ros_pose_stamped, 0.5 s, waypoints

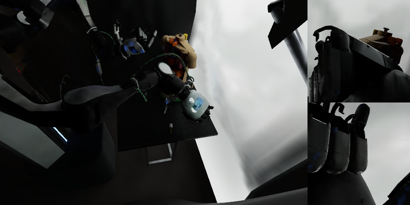R 613 -182 95, 70 54 -48, -52 83 18, 79, tips 46 133 77, 52 28 83, 28 80 14, 41 79 -2, 54 79 -14. L 491 199 265, 84 52 -16, 54 -78 31, 76, tips 35 -126 76, 36 -24 80, 23 -73 15, 37 -72 0, 52 -72 -12. Camera 352 -564 630, 14 64 -76, 97 -23 -2
right_pose: {position: {x: 0.6125, y: -0.1822, z: 0.0948}, orientation: {x: -0.193, y: 0.837, z: 0.214, w: 0.465}}
right_gripper: {position: 0.0794}
right_thumb: {thumb_x: 0.0458, thumb_y: 0.1333, thumb_z: 0.0768}
right_index: {index_x: 0.0524, index_y: 0.0278, index_z: 0.0832}
right_middle: {middle_x: 0.0276, middle_y: 0.0800, middle_z: 0.0143}
right_ring: {ring_x: 0.0407, ring_y: 0.0789, ring_z: -0.0018}
right_little: {little_x: 0.0541, little_y: 0.0788, little_z: -0.0141}
left_pose: {position: {x: 0.4913, y: 0.1994, z: 0.2649}, orientation: {x: -0.690, y: -0.323, z: -0.644, w: 0.076}}
left_gripper: {position: 0.0758}
left_thumb: {thumb_x: 0.0351, thumb_y: -0.1262, thumb_z: 0.0763}
left_index: {index_x: 0.0364, index_y: -0.0239, index_z: 0.0805}
left_middle: {middle_x: 0.0233, middle_y: -0.0727, middle_z: 0.0150}
left_ring: {ring_x: 0.0374, ring_y: -0.0723, ring_z: 0.0004}
left_little: {little_x: 0.0525, little_y: -0.0722, little_z: -0.0121}

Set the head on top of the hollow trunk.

right_pose: {position: {x: 0.6356, y: -0.1635, z: 0.0844}, orientation: {x: -0.262, y: 0.818, z: 0.190, w: 0.476}}
right_gripper: {position: 0.0778}
right_thumb: {thumb_x: 0.0459, thumb_y: 0.1332, thumb_z: 0.0768}
right_index: {index_x: 0.0525, index_y: 0.0281, index_z: 0.0832}
left_pose: {position: {x: 0.4912, y: 0.1995, z: 0.2649}, orientation: {x: -0.690, y: -0.323, z: -0.644, w: 0.077}}
left_gripper: {position: 0.0815}
left_thumb: {thumb_x: 0.0353, thumb_y: -0.1255, thumb_z: 0.0764}
left_index: {index_x: 0.0365, index_y: -0.0246, index_z: 0.0804}
